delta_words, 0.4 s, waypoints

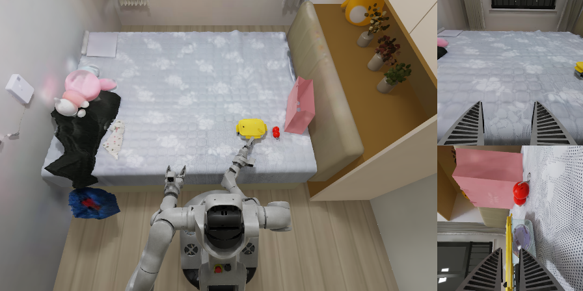R 268 1441 790, 48 10 87, -1 99 -11, 28. L -228 1290 511, -1 50 87, 100 -1 2, 86. Camera 1501, 2 89 46, 100 -2 0

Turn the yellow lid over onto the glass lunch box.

R left 3 up 3 near 20 tipnear 2 tipleft 1 open 5 L right 0 tipaway 0 open 1
